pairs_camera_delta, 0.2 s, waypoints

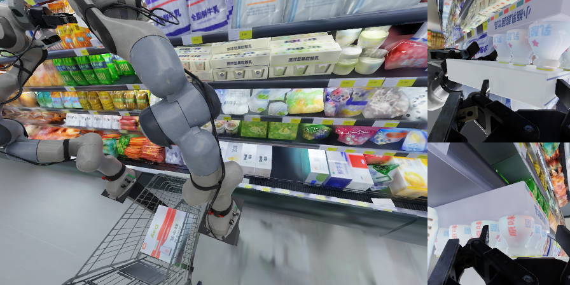R -422 -494 699, -45 2 89, -69 63 -36, 88. L -570 -532 692, 98 -10 16, -18 -66 73, 88. Camera 442, -18 -62 -76

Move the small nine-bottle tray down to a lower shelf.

R: position x=-26 y=+0 z=-6 rotation rx=+0.3 ry=-2.0 rz=-0.1 | L: position x=+6 y=+27 z=-22 rotation rx=+0.0 ry=+2.6 rz=+1.5
